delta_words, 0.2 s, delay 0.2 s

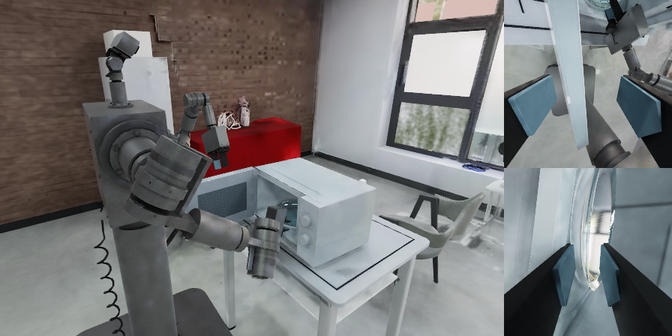R 142 645 1066, 54 39 75, 22 -92 32, 25. L -129 402 1131, 23 91 -34, 50 -41 -76, 65. Base. Camera 705, 0 34 94, 100 0 0

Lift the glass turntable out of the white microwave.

R right 3 away 6 tipaway 0 close 1 L right 0 tipaway 0 B500500500
